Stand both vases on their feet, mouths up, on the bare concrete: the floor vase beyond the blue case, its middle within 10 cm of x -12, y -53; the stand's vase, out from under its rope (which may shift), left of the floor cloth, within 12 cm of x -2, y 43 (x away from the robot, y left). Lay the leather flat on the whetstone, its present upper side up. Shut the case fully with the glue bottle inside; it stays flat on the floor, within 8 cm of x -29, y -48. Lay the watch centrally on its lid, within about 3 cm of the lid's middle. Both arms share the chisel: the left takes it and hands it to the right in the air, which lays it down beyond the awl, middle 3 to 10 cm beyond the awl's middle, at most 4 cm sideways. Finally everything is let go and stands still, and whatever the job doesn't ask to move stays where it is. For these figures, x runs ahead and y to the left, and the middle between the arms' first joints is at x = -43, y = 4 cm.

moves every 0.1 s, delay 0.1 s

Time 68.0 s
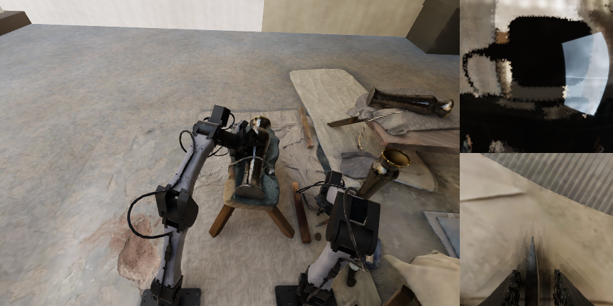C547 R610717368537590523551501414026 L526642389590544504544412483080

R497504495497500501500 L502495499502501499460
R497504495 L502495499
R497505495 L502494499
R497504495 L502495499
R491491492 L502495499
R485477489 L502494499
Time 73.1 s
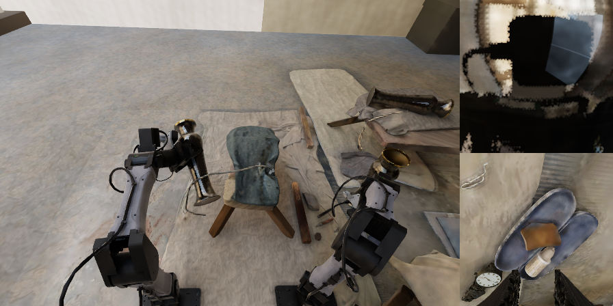C547 R624695333524596485596479517027 L466645387562550560564423497080

R510514489495480503500 L469439499551509510490
R506509498498485501500 L471437501553511512490
R505500508502489498500 L474434501555513514490
R505497509504492496500 L488428498549513511490
R505497509504494496500 L500428495542512508490
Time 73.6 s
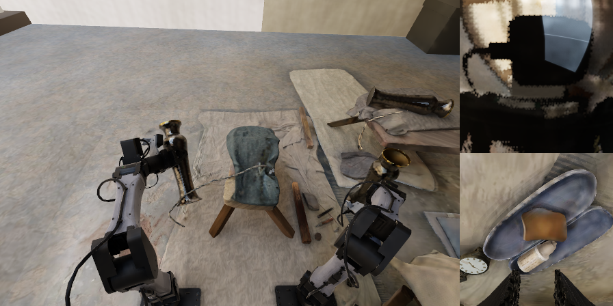C547 R626699328520596481594487532027 L449649390557541571572434479080

R504497509504495497500 L498433495542513509490
R504496509504495497500 L488441496544513512490
R504496509504495497500 L478447499547512515490
R504496509504495497500 L469450502549510517490
R504496509504495497500 L468453505550510519490
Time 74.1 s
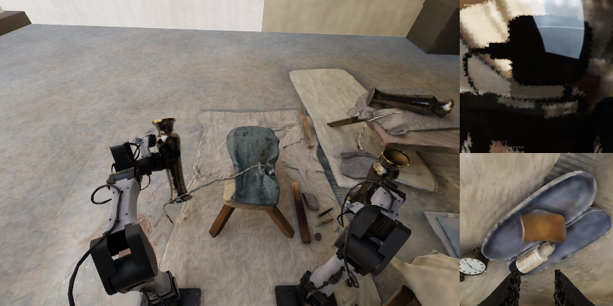C547 R626699328520596481594487533027 L442648391558529576576447462080

R504496509504496496500 L470458505548510520490
R504496509504496496500 L471459505548509520490
R504496509504496496500 L472462504546507519490
R503496508504496497500 L473464504544505519490
R503496508504496497500 L481459499539504517490
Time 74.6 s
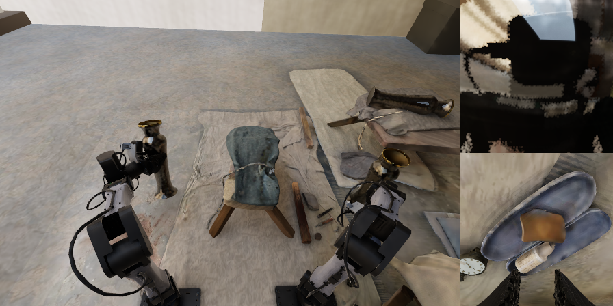C547 R626699328520596481593487533027 L426655397556514582581468451080

R503496508504496497500 L482461499535501515490
R503496508504496497500 L482463500533498513490
R503496508504496497500 L478469502531495511490
R503496508503496497500 L475477503529493510490
R502496506503497497500 L472480504527490509490
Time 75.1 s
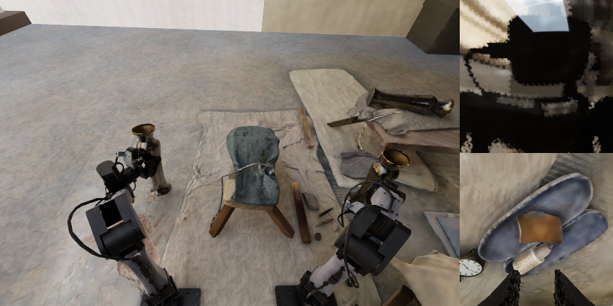C547 R627699329521596482593486534027 L417664402552503585584479450080

R501495504503499498500 L475472502527490509490
R500495503502499498500 L481469499526491510490
R500495503 L486469496525493511490
R500495503 L488469495522493511490
R500495503 L489477494519493510490
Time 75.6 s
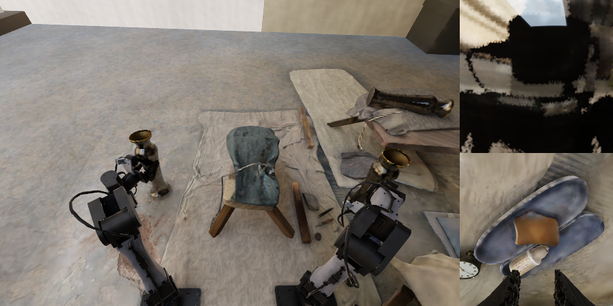C547 R627700329522596483592485535027 L413672404549496587586483452080

R500495502 L489484494517493509490
R500495502 L489489495515493508490
R500495502 L488489496513493507490
R499495502 L487492496511493506490
R499495502 L487496496510492506490
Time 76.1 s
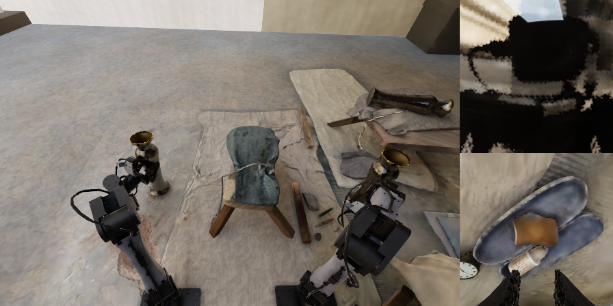C547 R627700329522596483592485535027 L413672404549491587586490450080

R499495502 L487498497509492505490
R500495502 L487501497508492504490
R500494502 L486503498507492504490
R500495502 L486506498506492503490
R500496502 L486507498505492503490
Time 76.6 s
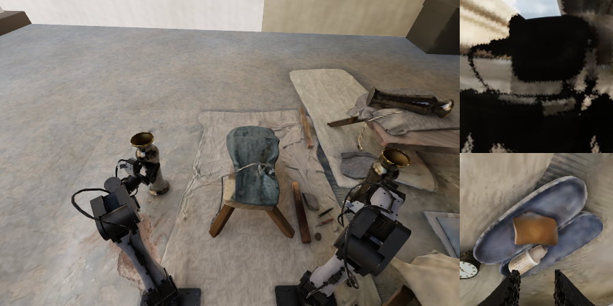C547 R627699329523596483592484535027 L414672403550488586586494449080

R500496502 L485507499504492502490
R499496502 L485507499503492502490
R499496502 L485507499502492502490
R500496502 L485507499502492501490
R500496502 L485507499502492501490
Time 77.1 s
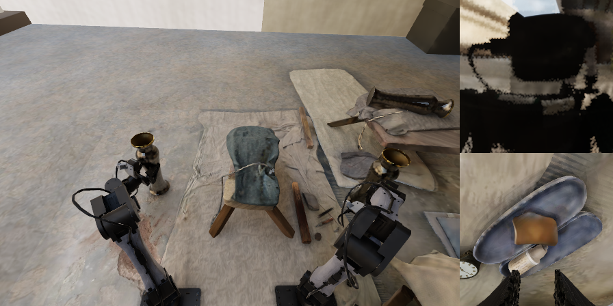C547 R627699329523596483592484535027 L414672403550487585586496449079

R499496502 L485507499502492501490
R499496502 L485507500502492501490
R500496502 L485507499502492501490
R499496502 L486506500502492501490
R499496502 L486506500501492501490
R499496502 L486506500501492501490
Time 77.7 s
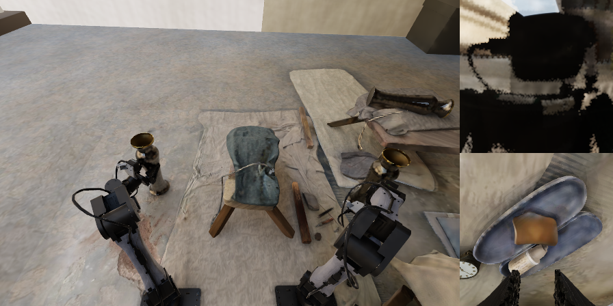C547 R627699329523596483592484535027 L414672403550486585586497449079

R499496502 L486506500501492501490
R500496502 L486506500501492501490
R499497502 L486506500501492501490
R499498501 L486506500501492501490
R500499501 L486506501501492501490
L487506502500493501490
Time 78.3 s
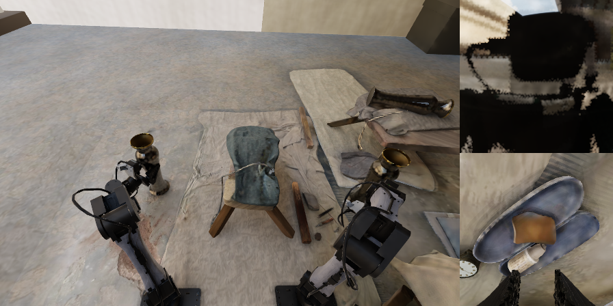C547 R627698329523596484592483535027 L413673402549486586586497450079

L488506502500494501490
L488505502500494501490
L488505502500494501490
L488505502500494501490
L488506502500494501490
L488505502500494501490
L488505502500494501490
L488506502500494501490
L488505502500494501490
L488505502500494501490
R500500501501500500536 L492504501500496501516
R500500501500500500536 L496503501500498500516
R502511499500500500519 L490508490499496501514
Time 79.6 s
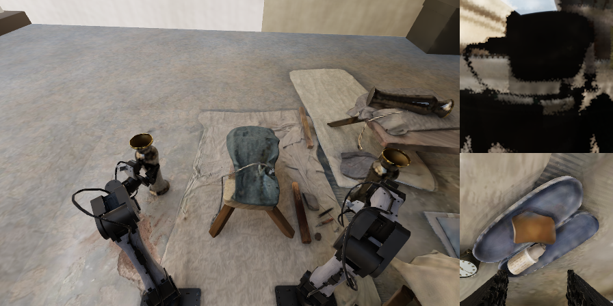C547 R627698329524596484592483535053 L412673403548486587588499452086

R504521498 L490510479497497499500
R505529496 L485504468496493499500
R508532495500501501500 L483491462497490501500
R509528497 L488478468500492502500
R509529497 L489461471501491504500
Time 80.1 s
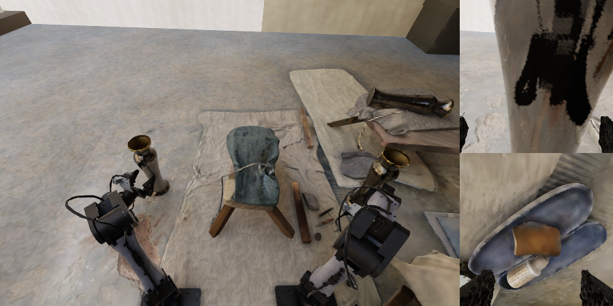C547 R627704329525596485591482537062 L405683393535493593593494464093

R508529496 L491460474500491504500
R506529495499502502500 L492466473498491502500
R505526495499502502500 L494468479497493501500
R505523496499502502500 L498472485496495499500
R504520496499502503500 L502474489496497498500
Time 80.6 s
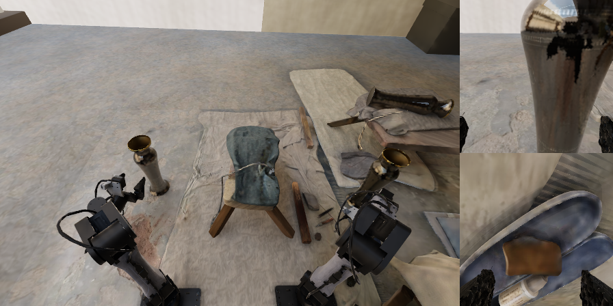C547 R629710329526596486591480536062 L398674383521496598598501480093

R503519495499502503500 L504476491496498498500
R502518494499502503500 L504479491497498497500
R501518494498502504500 L505481492497499497500
R501518494498501504500 L506480492498499497500
R500518494498501504500 L506478491
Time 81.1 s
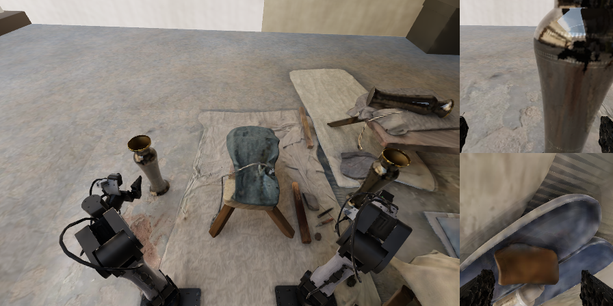C547 R631712329527595486591479536062 L396670381514501599599500486093

R500517494498502504500 L506476491499500498500
R500516494498502504500 L507478492
R499515494498502504500 L509480494
R499514494499502504500 L510481496502503498500
R499514495499502504500 L510481496503503498500
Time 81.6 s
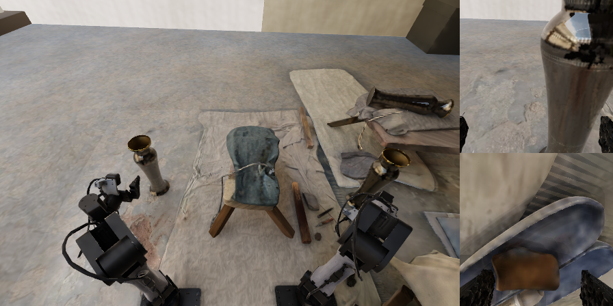C547 R631713329527595486591480536062 L395669380510504599600499490093

R498514494498502504500 L510480496503504499500
R498513494498502504500 L511480496503504499500
R498513494498502504500 L511480496503504499500
R498513495498502504500 L511479496503504499500
R498513494498502504500 L511479496504504499500
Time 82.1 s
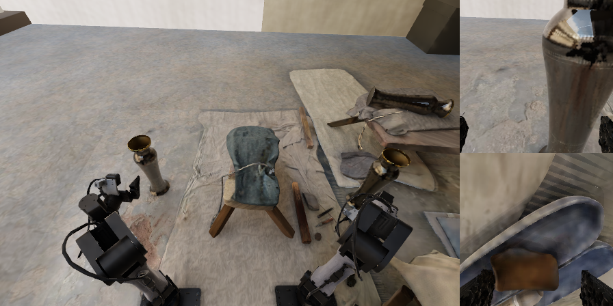C547 R631713329527595486591479536062 L395669380510505599600499491093

R498514494498502504500 L511479496504504499500
R498514494498502504500 L511478496504504499500
R498513495498502504500 L511478496504504499500
R498514495498502504500 L511478496504504499500
R500500500500500500500 L500500500500500500500
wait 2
R501501498 L502499500
R501501498 L503499500
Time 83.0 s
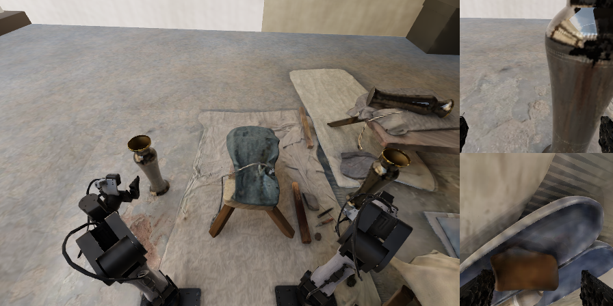C547 R631713329527595487591479536062 L394669380508505600600501492093

R501501498 L503499500
L506494499501503497500
L511483497503505497500
L514478496504506496500
L513478496504505497500
L513479496504505498500
L512481496503505499500
L512483497503505499500
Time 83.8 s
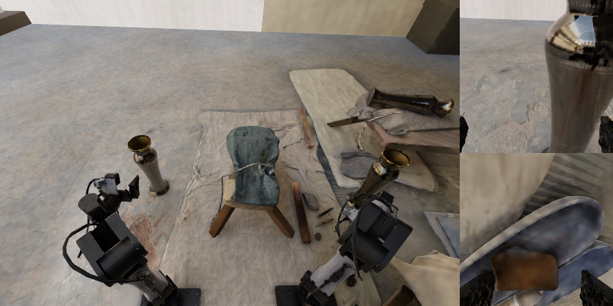C547 R631713329527595487591479536062 L395668380508504600600500492093

L512484497503505498500
L512485497503505498500
L512485497503505499500
L512485497503505499500
L512485497503505499500
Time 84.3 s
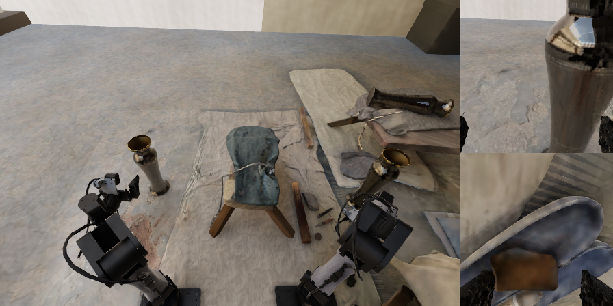C547 R631713329527595487591479536062 L395668380508504600600499492093

L512485497503505499500
L512485497503505499500
L512485497503505499500
L511486497503505499500
L508490499502504500500
L505495500
L503497500
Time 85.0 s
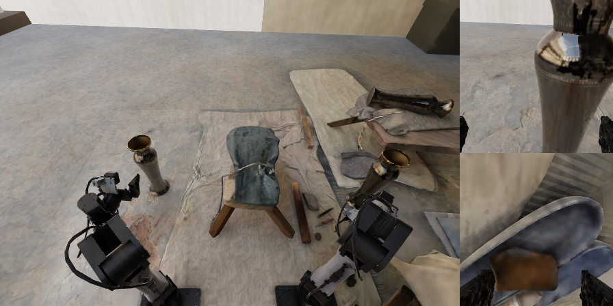C547 R631713329527595487591479536062 L397665379511502599599498489093

L502497500
L502498500
L502498501
L502498501
L501497501
L501498500
L501498500
L502497501
L502497501
R499503498499501501500 L501498501
R497508493498502503500 L501498500
R495511491498502504500 L501498500
R495511492498502504500 L501497501
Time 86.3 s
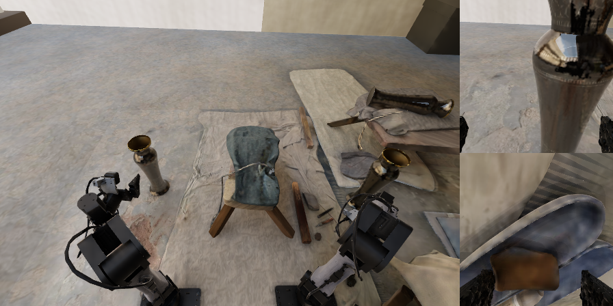C547 R631714328527595486591480535062 L397665379512502599599498488093

R496508496499501503500 L502497501
R498506500 L501497501
R498505500 L501498501
R498505500 L501498500
R498505500 L501497501
R498505500 L502497501
R498505500 L501497501
R498505500 L501498501
R498505500 L501497500
R498505500 L502498501
R499503500 L501498501
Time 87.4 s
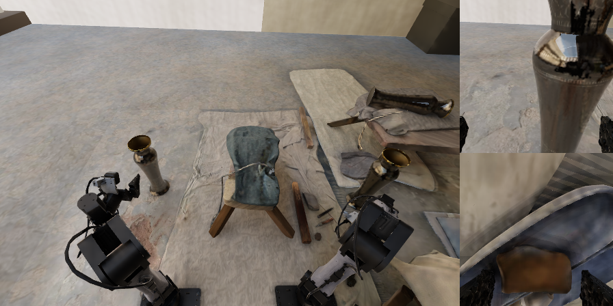C547 R631715326525596485592482535062 L397665379512502599599498488093

R499503500 L501498501
R499503500 L501497500
R499503500 L501497501
R499503500 L501498501
R499503500 L501497501
R499502500 L501497501
R499502500 L501497501
R499502500 L501497501
R499502500 L501497501
R499502500 L501498501
R499502500499500501460 L501498500
R499502500499500501460 L500498500
R501501500500500500460 L500498500
R501500501500500500460 L500498500
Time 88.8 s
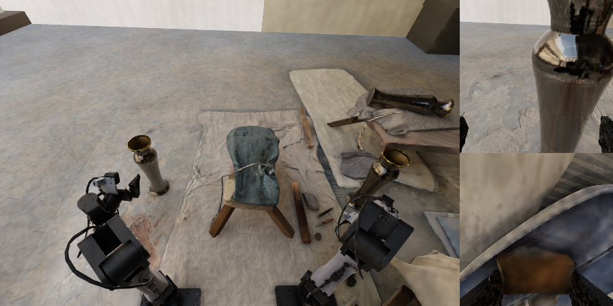C547 R630716326523596484592483535049 L397665379512502599599498488093

R501500501500500500460 L500498500
L500498501
L500498501
R496483514500495501490 L500498501
R490466527501489503490 L500498500
R486460537501484505490 L500498500
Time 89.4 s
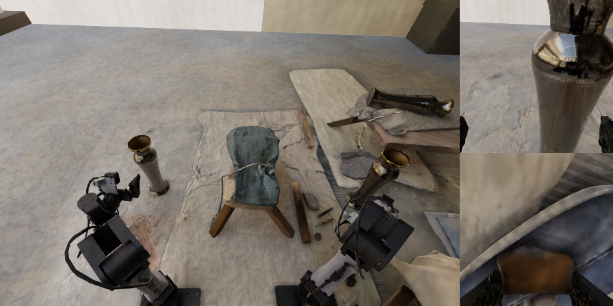C547 R630715327523596484592484536049 L397665379512502599599498488093

R480460543501479506490 L500498500
R479472531499482506490 L500498500
R476480527498481507490 L500498500
R475482528497479508490 L499498500
R480482525499482506490 L500498500
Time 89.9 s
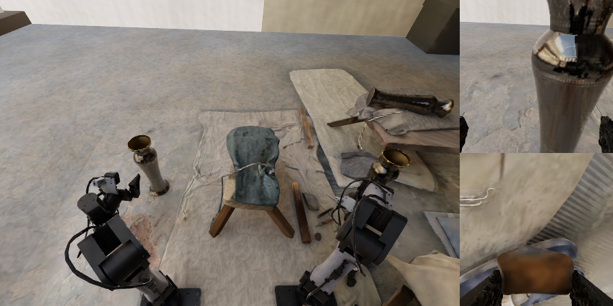C547 R625706342520598491583488554049 L397665379512502599599498488093

R479481528500480506490
R476482529499479506490
R480484524499482505490
R476485527500480505490
R473486527499478506490
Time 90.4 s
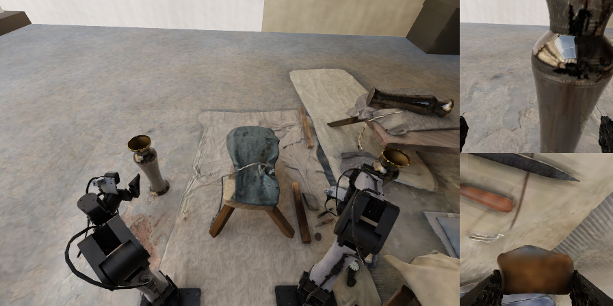C547 R618704353515599495570493571049 L397664379512502599599498488093

R478486522500482505490
R474487525500480505490
R471487525500479506490
R476487521500482505490
R471488523500480505490
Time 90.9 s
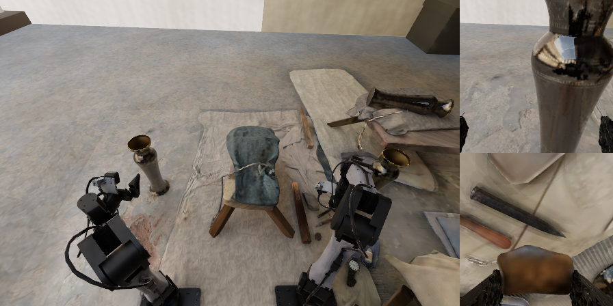C547 R610703363510599498553497585049 L397664379512502599599499488093

R468490523500478506490
R473490519500482505490
R471497518500482505490
R474502514500484504490
R475504514500484504490
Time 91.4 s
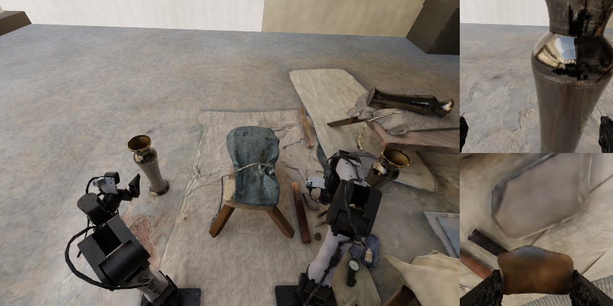C547 R601705371504600499534499594049 L397664379512502599599499488093

R479501514501487503490
R487501511502491502490
R493501509503494500490
R496498508503496499490
R496501505503496499490
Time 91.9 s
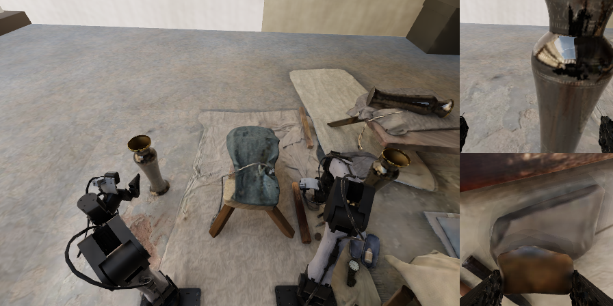C547 R597709374501600498525502597049 L397664379512502599599499488093

R494504503501496500490
R494506501501497500490
R494505502501497500490
R494505502501497500490
R494504503501497500490
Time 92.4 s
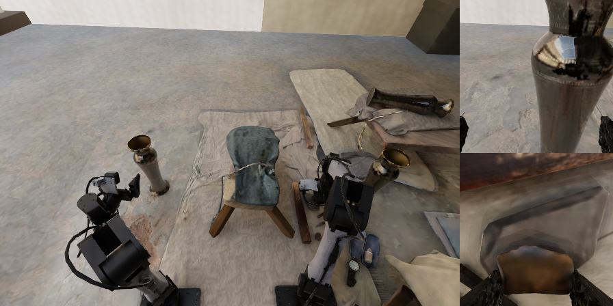C547 R597712374501600499524501597049 L397664379512502599599499488093

R494503503501497500490
R494500502501497500490
R494500502501497500490
R494500502501497500490
R494500502501497500490
R494500502501497500490
R494500502501497500490
R494500502501497500490
R494500502501497500490
R494500501501497500490
R494500502501497500490
R494500502501497500490
R494500501501497500490
R494500501501497500490
R494500502501497500514
R494500502501497500514
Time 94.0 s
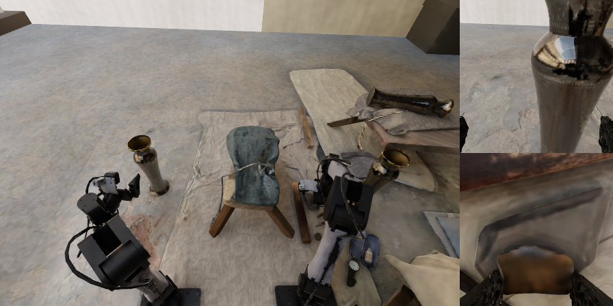C547 R597713375501600499524500597049 L397664379512502599599499488093

R494500501501497500513
R494500502
R494500502
R494500502
R494500502
R494500502
R496484494500504500500
R498468486500510499500
R502462481500517499500
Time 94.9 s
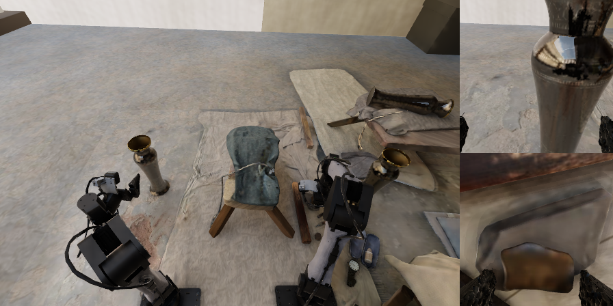C547 R597713374501600499524500597061 L397664379512502599599499488093

R506457476500524498500
R508458475500527497500
R512462474500530496500
R512468474499531496500
R512472474498531496500
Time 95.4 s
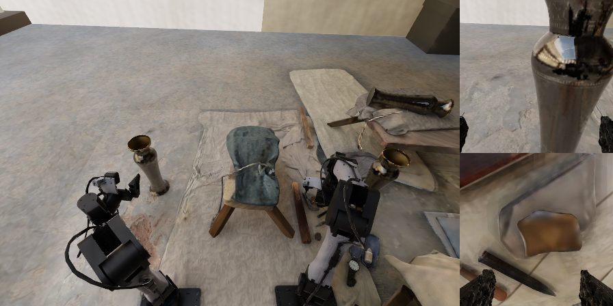C547 R599706370501600500547500588061 L397664379512502599599499488093

R513474473498531496500
R513474473498531495500
R513474473499531495500
R513474474499531494500
R513476475499531494500
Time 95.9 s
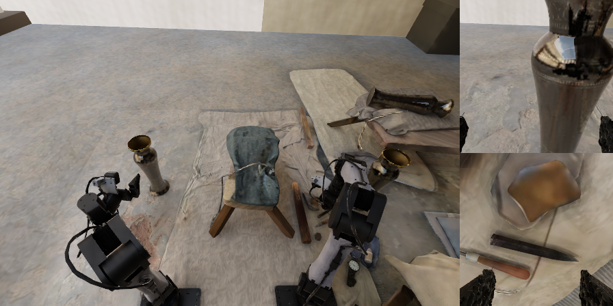C547 R604703365502600498574500567061 L397664379512502599599499488093

R513477475499531494500
R513478475499531494500
R513477475500531494500
R513477475500531493500
R512477475500531493500
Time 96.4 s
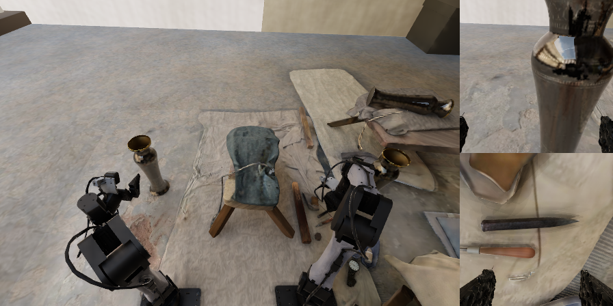C547 R609702360504600496593498538061 L397664379512502599599499488093

R512478475500531493500
R512479475500531493500
R512480474500531493500
R512480475500531492500
R512480475500531492500
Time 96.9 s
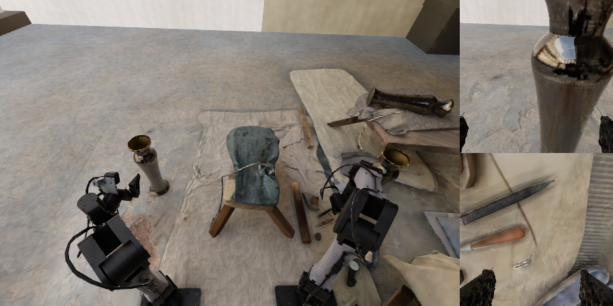C547 R613701354506600494600495505061 L397664379512502599599499488093

R512481476500531492500
R513482476500531492500
R513484475500531491500
R513486475501531491500
R513487476501531490500
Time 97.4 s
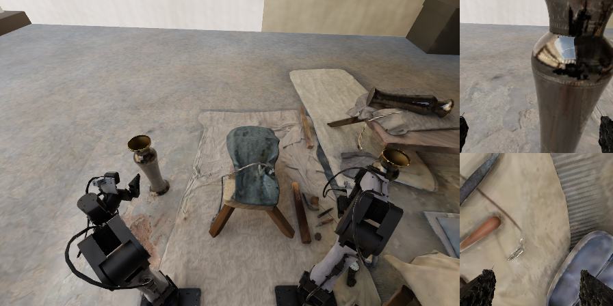C547 R617702347506599490595491471061 L397664379512502599599499488093

R512485484502523490500
R512487489502518490500
R512488491502514490500
R512490491502512490500
R512489491502511491500
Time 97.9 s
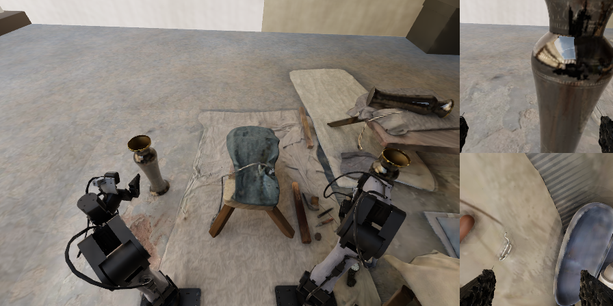C547 R619705342506599487586489450061 L397664379512502599599499488093

R512489492503510491500
R512488492503510491500
R512489492502510491500
R511487494502508491500
R511484496502506491500
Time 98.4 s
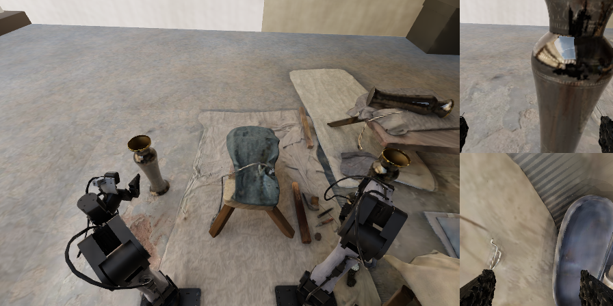C547 R620708340506599487581488443061 L397664379512502599599499488093

R509483496502505492500
R509482496502504492500
R509482495501504492500
R508482495501504492500
R508482495501504492500
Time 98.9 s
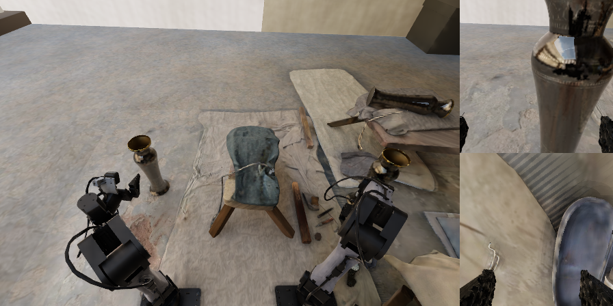C547 R620708340507599487580487442061 L397664379512502599599499488093

R508482496501503493500
R508481496501503493500
R508481496501503493500
R508481496501503493500
R508481496501503493500
R508481496501503493500
R507483496501503493500
R505487497501502495500
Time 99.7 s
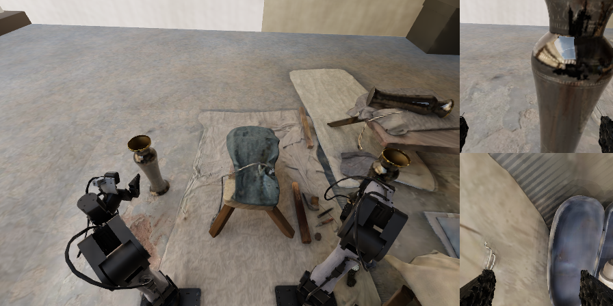C547 R622706340510599488579485440061 L397664379512502599599499488093

R502494498
R501499498
hold
hold
R501507497499500500465
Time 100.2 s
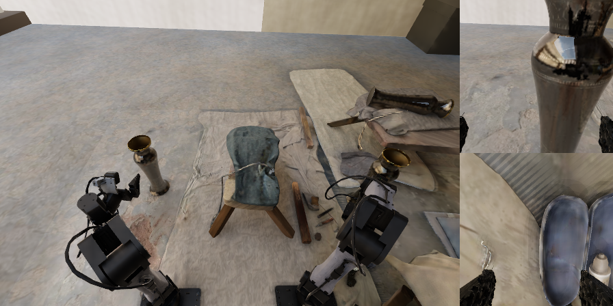C547 R623704340513599489578483439061 L397664379512502599599499488093

R503515496499501500465
R504522495499501500481
R505526496
R505522499
R504523500
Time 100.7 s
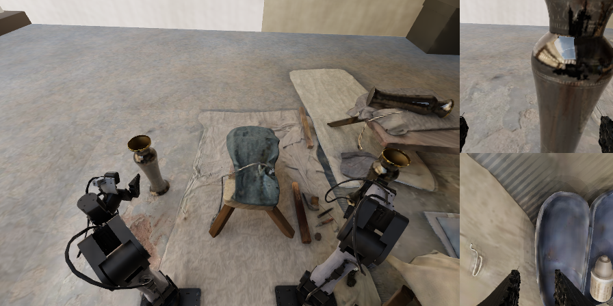C547 R623708338513598489576483438027 L397664379512502599599499488093

R504523500
R503525499
R502522499498498502500
R502520499499498502500
R501520499499498502500
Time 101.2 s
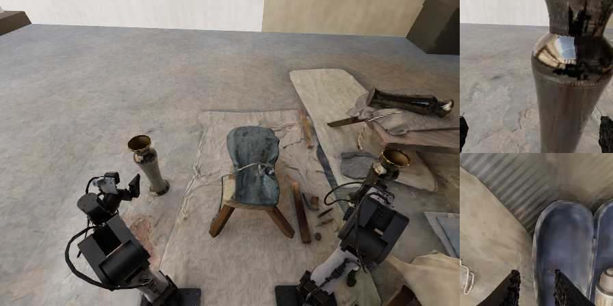C547 R624711338514598490576483437027 L397664379512502599599499488093

R501522498498498502500
R500523499498497502500
R500521499498497502500
R499517499498497502500
R500514500498497502500
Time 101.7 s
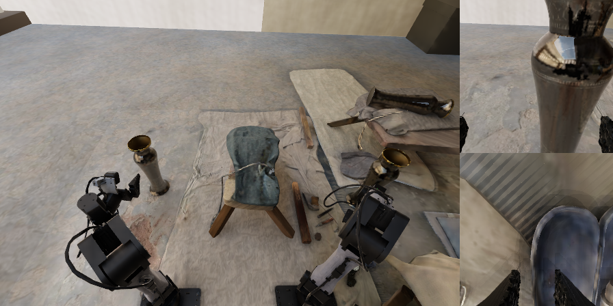C547 R625714337515598490575482436027 L397664379512502599599499488093

R499514499498497503500
R499514499498497503500
R498514499498497503500
R498513499498497503500
R498513499498496503500
R498513499497496503500
R498513499498497503500
R497513499498497503500
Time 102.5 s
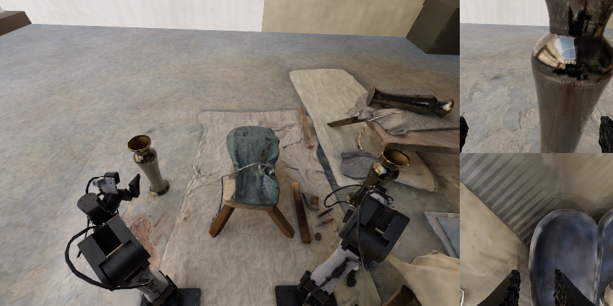C547 R625715337515598490575482436027 L397664379512502599599499488093

R498513499498497503500
R498513499498497503500
R498513499498497503500
R498516499498497503500
R498519499498497503500
R497518499498497503500
R498514500498497502500
R498512501
R498507500
